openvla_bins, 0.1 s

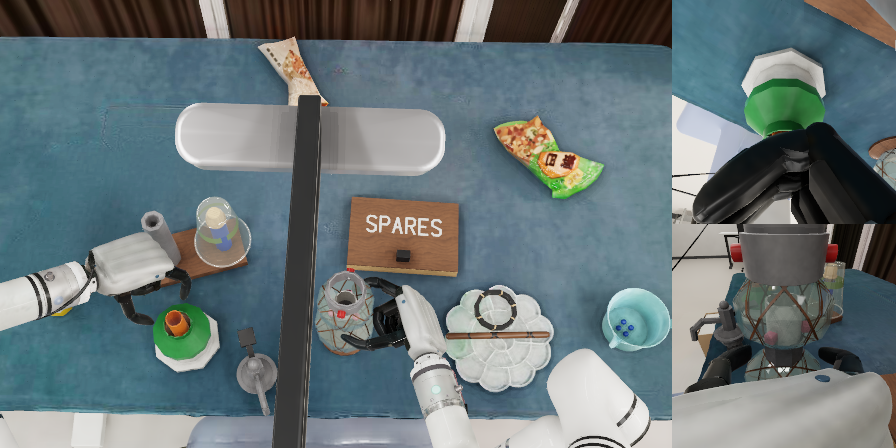R 24 135 1160, -94 -7 32, 20 -89 40, 69, tips -1 87 133, -12 146 148, -18 70 92, -34 75 80, -51 77 69. L -252 123 1144, 32 71 63, 77 -58 27, 51, tips 0 91 126, 16 135 147, 20 69 88, 37 74 78, 53 77 69. Camera 1209, 0 -42 -91

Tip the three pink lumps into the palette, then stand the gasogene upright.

126 128 129 128 128 128 161 128 128 128 128 128 128 128 128 128 128 128 128 128 128 128 128 128 128 128 128 128 139 128 128 128 128 128 128 128 128 128 128 128 128 128 128 128
